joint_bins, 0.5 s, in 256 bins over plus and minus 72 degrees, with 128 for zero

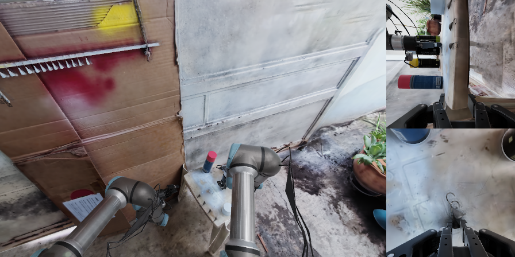R joints 79 -6 82 -160 -85 157, 612 -261 11, -8 10 -99, 21 -97 -11, 18. L joints 74 25 63 -241 -129 -72, 594 95 45, 49 -80 -34, -18 29 -94, 46. Camera -40 -14 1371, 68 -1 -73, -2 -100 0

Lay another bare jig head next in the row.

128 122 133 130 128 128 0 128 128 128 128 128 128 133
